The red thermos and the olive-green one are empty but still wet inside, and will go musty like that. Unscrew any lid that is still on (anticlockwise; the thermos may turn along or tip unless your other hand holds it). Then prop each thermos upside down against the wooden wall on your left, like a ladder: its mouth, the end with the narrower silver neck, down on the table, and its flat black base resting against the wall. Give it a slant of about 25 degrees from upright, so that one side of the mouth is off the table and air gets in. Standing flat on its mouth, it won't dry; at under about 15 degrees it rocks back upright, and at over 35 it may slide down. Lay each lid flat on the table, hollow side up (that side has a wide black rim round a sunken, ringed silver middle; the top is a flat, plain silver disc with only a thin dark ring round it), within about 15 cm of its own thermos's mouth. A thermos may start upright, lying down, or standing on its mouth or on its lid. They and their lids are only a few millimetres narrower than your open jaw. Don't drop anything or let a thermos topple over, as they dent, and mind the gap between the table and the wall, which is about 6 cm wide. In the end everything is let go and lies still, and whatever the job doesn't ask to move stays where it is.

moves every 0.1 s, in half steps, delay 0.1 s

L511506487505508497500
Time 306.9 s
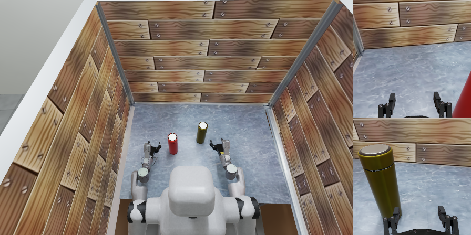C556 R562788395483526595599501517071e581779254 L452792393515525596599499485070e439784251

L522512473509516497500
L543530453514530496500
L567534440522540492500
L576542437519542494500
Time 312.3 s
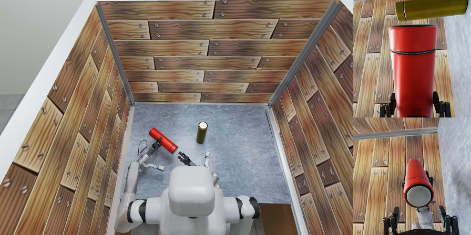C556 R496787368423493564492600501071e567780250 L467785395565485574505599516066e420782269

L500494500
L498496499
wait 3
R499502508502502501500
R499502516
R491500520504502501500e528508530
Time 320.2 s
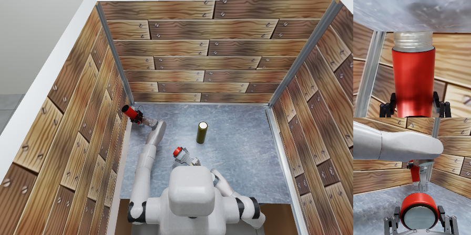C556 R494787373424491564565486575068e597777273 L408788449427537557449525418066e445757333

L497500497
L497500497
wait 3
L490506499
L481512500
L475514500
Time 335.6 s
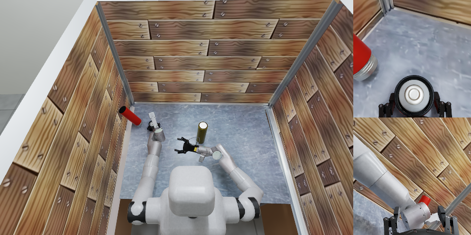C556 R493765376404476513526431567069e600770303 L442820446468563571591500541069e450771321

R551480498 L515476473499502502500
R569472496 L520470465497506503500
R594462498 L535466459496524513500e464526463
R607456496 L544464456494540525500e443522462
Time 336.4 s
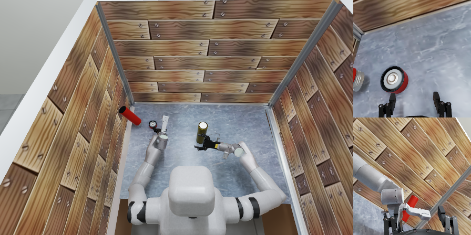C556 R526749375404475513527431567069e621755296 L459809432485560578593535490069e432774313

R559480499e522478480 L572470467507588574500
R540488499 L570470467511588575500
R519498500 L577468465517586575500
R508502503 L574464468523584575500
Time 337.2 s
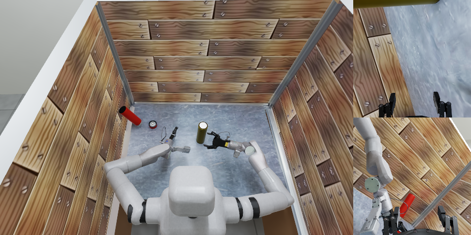C556 R537745374404477513526430567070e625750292 L490799418528548583475587458069e408740326

L587470462548576571500
L587470462553574568500e529440533
L587472462556570565500e536446531
Re490516492 L587474460559568562500
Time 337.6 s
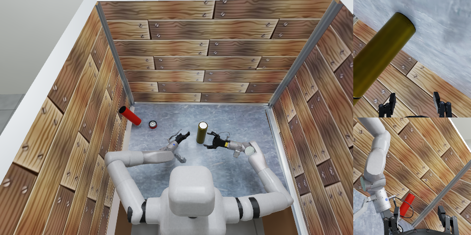C556 R537745374404476513526431567070e625751292 L509792410553539576423559524069e413724334

Re490518492 L578474463558560553500
L566478472554550546500
L547486480540534532500e523484512
L534488486527524522500e506502502
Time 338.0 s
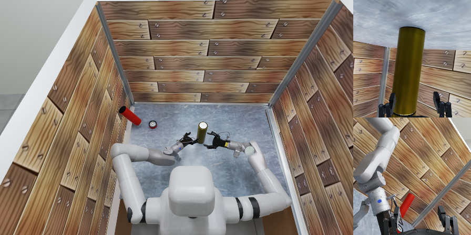C556 R537745374404476513526431567070e624753291 L524788403569533565429511569069e422715340

L514494496510510508500
L504496501
hold
hold
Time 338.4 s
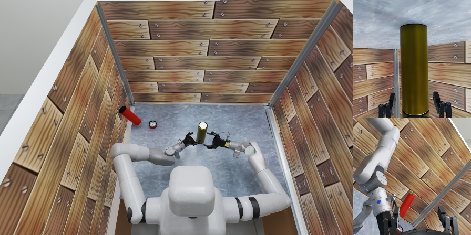C556 R537745374404476513526431567070e624753291 L527787402571532563434501575069e423716340

hold
L515504513
L527508528
L537510534
L539512534502500501500e532534511
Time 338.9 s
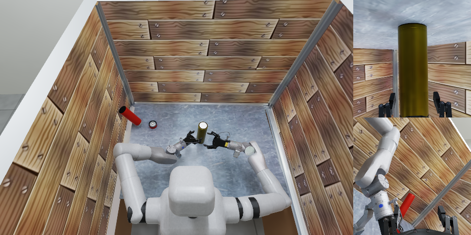C556 R537745374404476513526431567070e623753291 L530788405571532563434501575069e426717341

L537512527e529534508
L531512521
L523510514
L517506512
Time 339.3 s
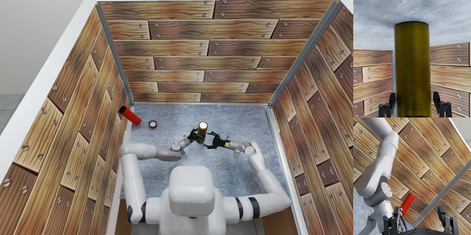C556 R537745374404476513526431567070e623753291 L536790411571532563433500575069e431722343

L513504506
L509502503
L506502500
L504500499
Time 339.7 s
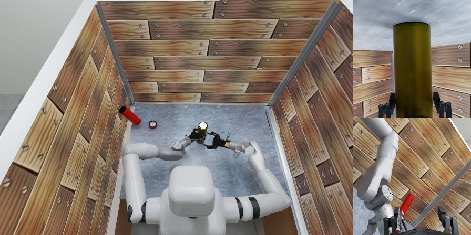C556 R537745374404476513526431567070e623753291 L538791412571532563433500575069e433724343

hold
hold
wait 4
L500500500500500500472
L500500500500500500472
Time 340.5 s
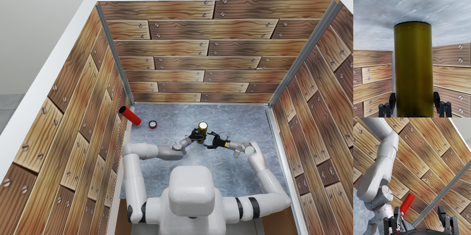C556 R537745374404476513526431567070e624753291 L538791412571532563434500575067e433724343

L500500500500500500477
L500500500500500500477
L500500500500500500477
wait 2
R497498509488504498500 L500488500
R492498516478508497500 L499478502
R487496533459516497500 L485458514513498504490
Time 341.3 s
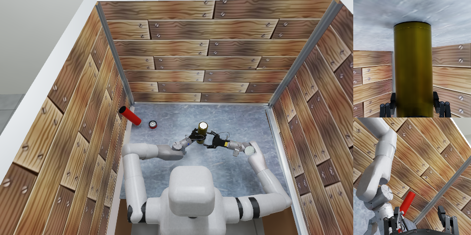C556 R537745376404478517527435571070e624752291 L538791412571533563434501575065e433723343

R482498547442524495500 L471440528527496507490
R475500557428532495500 L446434549547494516490
R471502566417536497500 L427436566564490524490
R469502568417540504500 L410444586575482534490
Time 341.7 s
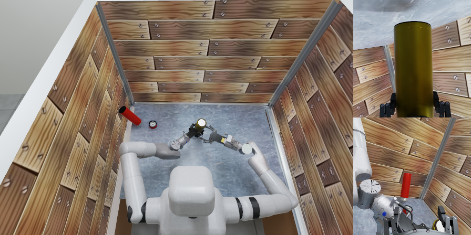C556 R533746388410495544543473586070e627747290 L531780419566521572432476570065e432718343

R468498571420544505500 L405450595580476539490e502522501
R464500575423546510500e439562570 L418454587571476539490e503542499
R466492575432546513500e405582588 L420464581561472533490
R468484544462528513500 L457478547534484518490
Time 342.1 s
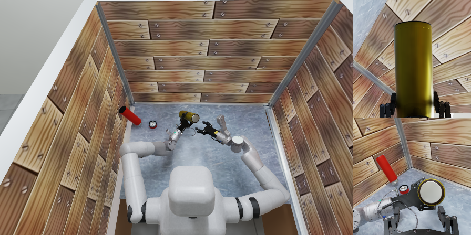C556 R529751405431527567572524565070e621752299 L513770436551495586438429533065e433721343

R471486541469526511500 L480490527520492511490
R483506558454538510500 L481488525521492511490e503528497
R475498549465530511500 L483488520514492509490e495524496
R478490535478520509500 L489494509
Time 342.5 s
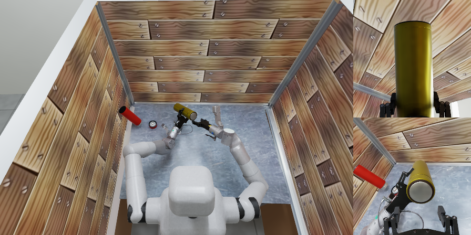C556 R526752414445544571582544536070e604762312 L508768443546485588444419515065e435725344

R489492520490510505500 L497494501
R493494508 L500496500
L497496501
L497494501
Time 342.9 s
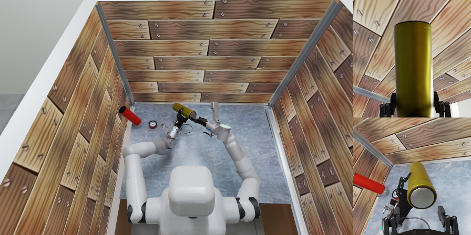C556 R524751417448547571583549527070e597763317 L508768443545485588444418514065e435726343

L497496501
hold
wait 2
R504504508
R506506515497498501500
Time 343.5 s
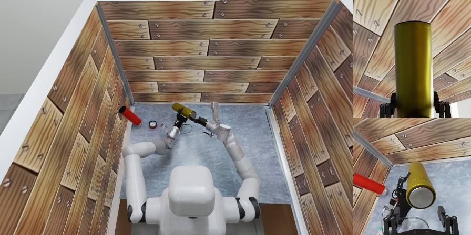C556 R524751418449547572583549527070e597763317 L507767443545484588444418514065e435726343

R500512519
R495512521
R483518526
R477520530e489490520
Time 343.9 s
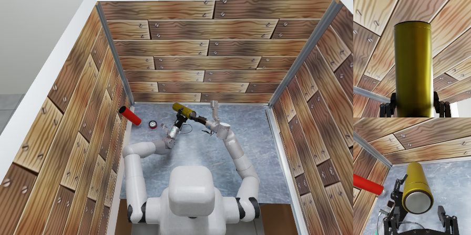C556 R524754422448548571582550527070e596762319 L507767443545484588444419514065e435726343

R478518528e490490518
R484514524
R486510516
R488508511
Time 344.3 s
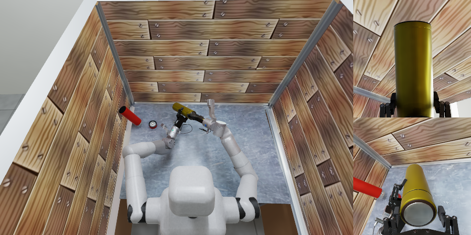C556 R520757427448548571582550527070e594761322 L507767443545484588444419514065e435726343

R493504508
R496502505
hold
hold
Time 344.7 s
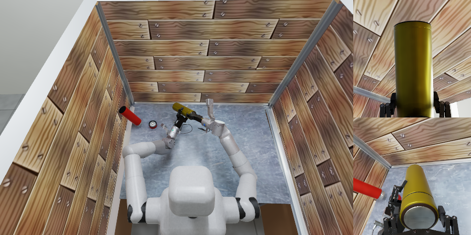C556 R519758429448548571582550527070e593760323 L507767443545484588444419514065e435726343

hold
hold
R500500500500500500473
R500500500500500500473
R500500500500500500476
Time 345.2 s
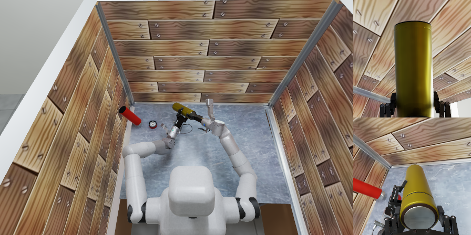C556 R519758429448548571582550527066e593760323 L507767443545484588444419514065e435726343

R500500500500500500477
R500500500500500500476
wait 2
R500500500513486479490
R500500500529472459490
R503500499544460439490
R504500499554450427490 L504500499
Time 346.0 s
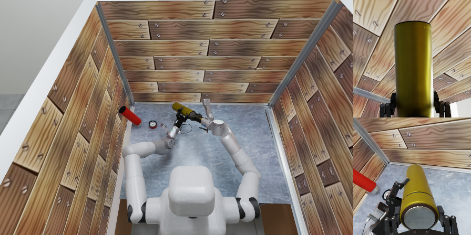C556 R518758429448548571585528545066e598755324 L507767444544484588444418513065e435726343

R505500497556448422490 L505500497
R507498498556448420490 L505500497
R508496496556448420490 L505498497
R508494494556448422490 L503498499
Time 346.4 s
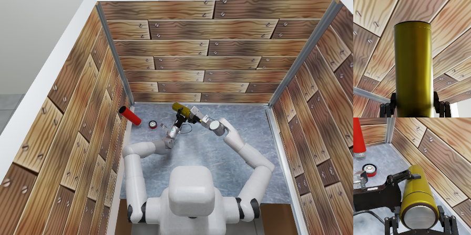C556 R518758429448548571558459571066e609738328 L507767444544484588444418514065e435726343

R509492492548454432490 L503498499
R507490492542462443490
R502490494523478470490e507480498 L495500503
R499494496505494491490 L492502504
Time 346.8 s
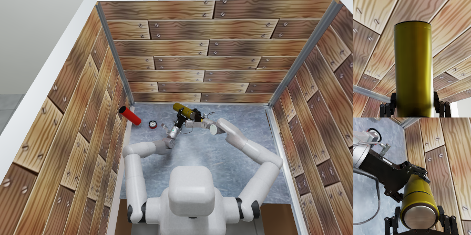C556 R520758428448548571509421561066e614725329 L508767443545484588444419514065e435726343

L495502503
L496504501
L497504501
hold
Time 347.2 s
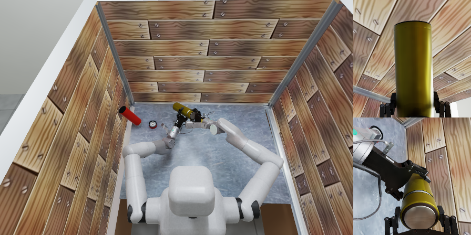C556 R520757427448549570507420560066e614725329 L508767443545484588444419514065e435726343

hold
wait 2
R501498496 L497502501
R504496495 L496504505
R508494490 L492508510
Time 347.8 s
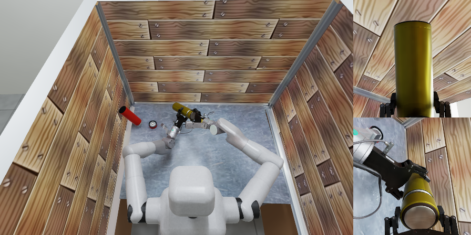C556 R520757427448548571507420560066e614725328 L507767444544484588444419514065e435727343

R511490487 L489510513
R514490484 L478510520497500495490
R514488484 L468510525496498488490
R513490492 L442508527488494473490
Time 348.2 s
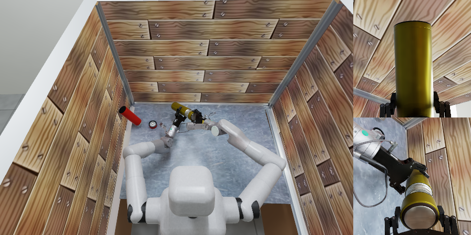C556 R521756424448549570507420560066e616725326 L504769447544484588442420515065e434729343

R510492495 L421506528480492459490
R507494498 L397502525474486441490
R506496502 L385498521470484427490
R505496504 L390504507471482416490
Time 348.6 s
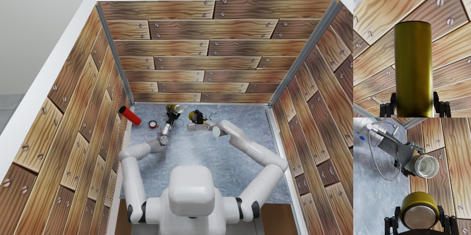C556 R522755422448549570507420560066e618724325 L487770453532486594417449521065e428733340

R504498501 L394504500475480411490
R503498503 L408512490481480407490
R505498504 L412512485486480404490e463556458
R503498503 L421516478492480404490e471564454
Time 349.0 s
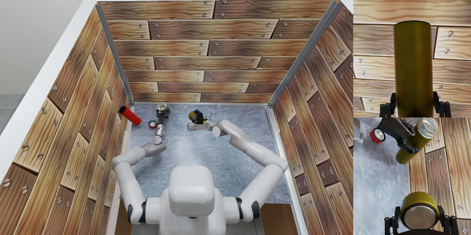C556 R522755422448549570507420560066e618724325 L466772453509489599402514511065e418740333

L420516473496476404490
L428522470501476403490
L434520470506476405490
L436522466514474408490
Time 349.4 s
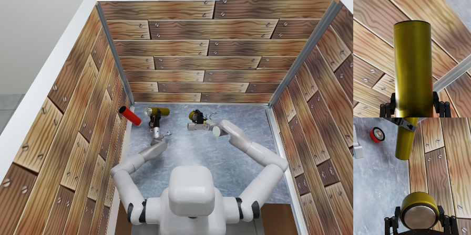C556 R523754423448549570507420560066e618724325 L450775448486492599434575496065e416753324

L439522463518474407490
L442528459522474408490e558604429
L441526457528472410490e579600427
L440536452533470408490
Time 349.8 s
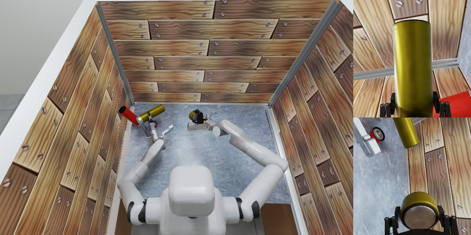C556 R523754423448549570507420560066e618724325 L438778441464494593494600504065e423770313

L442534453536468411490
L444532452541468415490
L447530451546468418490
L448534449551466422490
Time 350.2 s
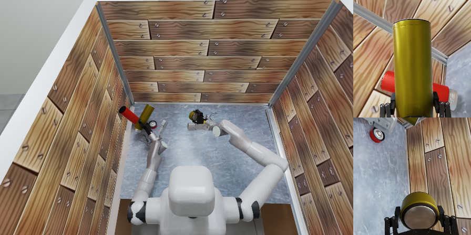C556 R523754423448549570507420560066e618724325 L426784432443498582549580536065e442782303

L449532449556464426490
L451532450559466431490e547500499
L454530449564466435490e523496506
L460520457557468449490
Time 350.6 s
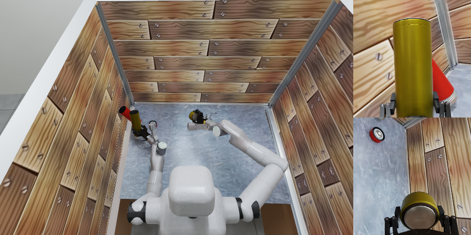C556 R523754423448549570507420560066e618724325 L416790422425502566564523573065e457784301

L469516466552474458490
L478510478539482471490
L484508484525486483490e482498511
L494500494511494491490e476498509
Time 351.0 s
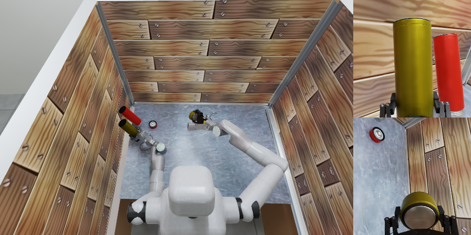C556 R523754423448549570507420560066e618724325 L409794415415505552551480584065e460783302

L499488504
L503490503
L502496501
L502496501
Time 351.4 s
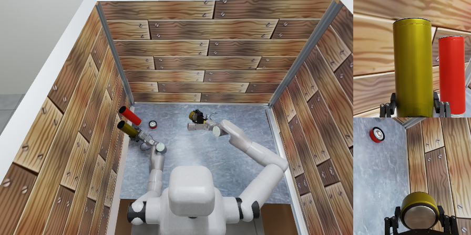C556 R523754423448549570507420560066e618724325 L409794415414505552549477584065e457783303

L502496501
L502496501
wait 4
L491508501
L483516501
L477518499
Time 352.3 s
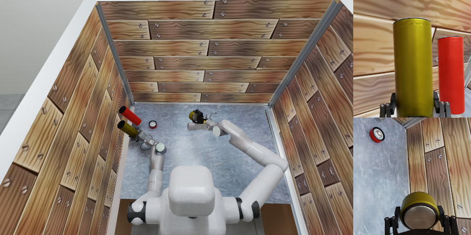C556 R523754423448549570507420560066e618724325 L408794415415505552550477584065e456783303

L477516499497498501490e471500505
L484512499e471498505
L491504503
L497502503
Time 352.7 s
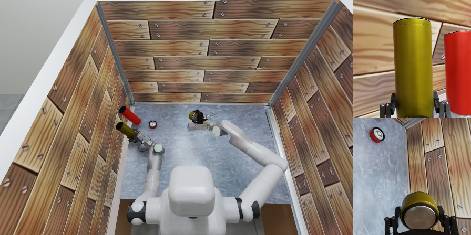C556 R523754423448549570507420560066e618724325 L405797415414505551549478584065e453783303

L497504501
hold
hold
hold
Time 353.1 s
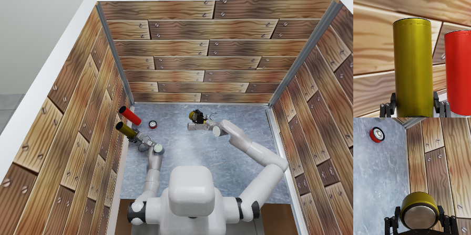C556 R523754423448549570507420560066e618724325 L404798415414505551549479584065e452783303

hold
L498498499501500498514
L498500499500500500505
hold
L499504497
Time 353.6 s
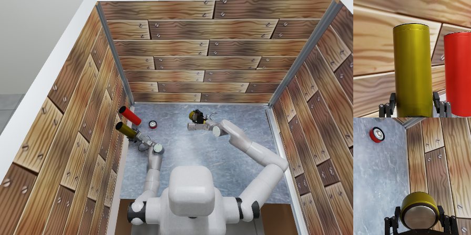C556 R523754423448549570507420560066e618724325 L404797415414504552550478584069e452783303

hold
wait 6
R492496497502500507490
R486492497502500513490 L499500502
R473492491502498520490 L504500499
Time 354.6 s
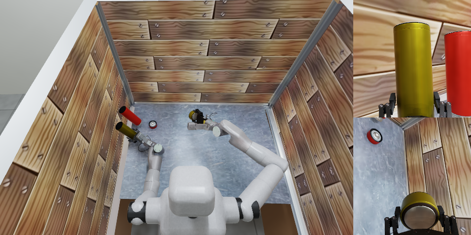C556 R522753423447546571510420559066e618725325 L404798415414505551549478584069e452783303

R466490489502498524490 L509500497
R454488485502496530490 L527498490
R448486485502496537490 L540498482e501508484
R441486482501492542490 L557492475501506498500e503514467
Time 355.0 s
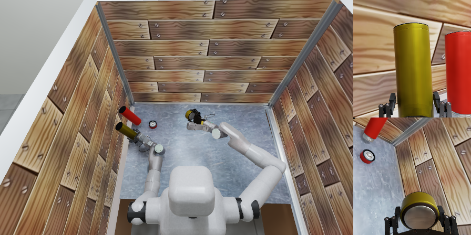C556 R515749422438532572525422557066e617730324 L407797413414505551549478585069e453784301

R435486480497488546490 L562486472503510499500
R438488483497486546490 L564470473509524492500
R438488483497484546490 L565458477513536487500
R438490483494482544490 L558434477516550482500
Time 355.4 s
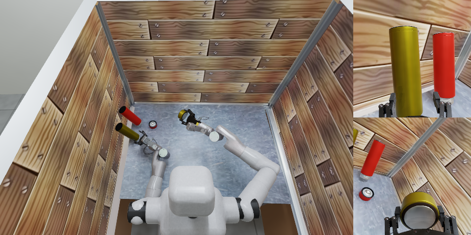C556 R502744418425509566544433560066e612739324 L418793408421506561557473577069e452787291

R438490483492478544490e452558505 L556422483518560479500
R440490484492474544490e445556507 L553408482517564474500e404494409
R441494487490472541490 L551406481514566471500e401484425
R443494487490470537490 L551396481513566473500
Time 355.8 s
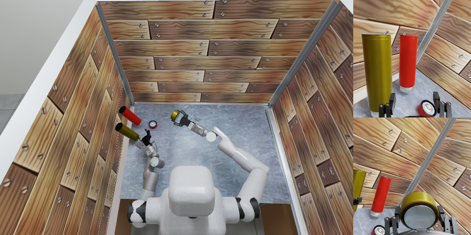C556 R489740415415486551551451571066e603748326 L431778406457510590577452543069e439788273

R443490487488468536490 L549400479508564471500
R443492487489466532490 L549400480504564470500
R443494487490464530490 L548398482502564469500
R451492490489464526490 L548396482498562470500
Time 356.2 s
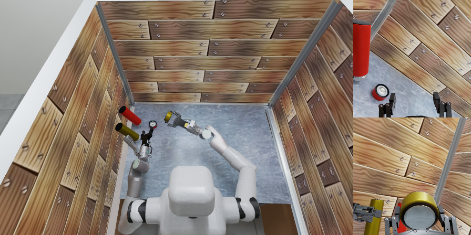C556 R478738411411468531541469586066e589753331 L445760402509512599573431502069e423783267

R454490493491466520490 L549394485493562470500
R461490496495472515490 L543406491491554476500
R464492494496476513490 L533420496491544482500e464472581
R474494496495482509490 L524442498494530487500e475476561
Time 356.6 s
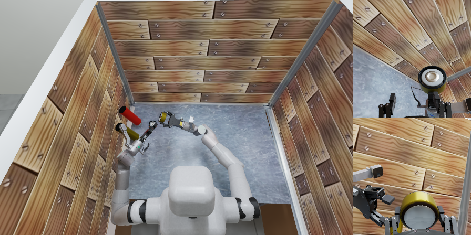C556 R470737409411457512523479595066e572753336 L457742398553512584551417480069e413778278

R480496497496488507490 L514458503496520492500
R489496501499494504490 L506482502497510497500
R496498501 L501494504
L501500503
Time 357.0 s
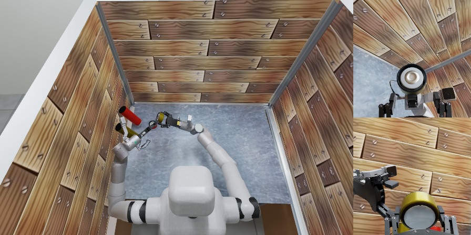C556 R467736408412454506516482597066e563751337 L460735398564512576544414476069e410774286

hold
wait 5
L500502506
L500502513501498498500
L504502518
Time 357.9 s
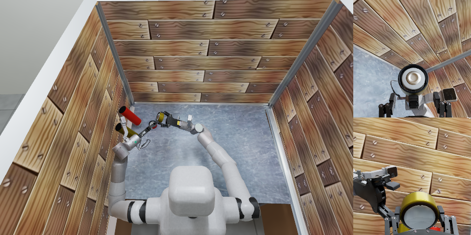C556 R467736408412453506516482597066e563751337 L460735399564512576544413477069e410774287

L512500521
L521500526
L526502530
L527502528
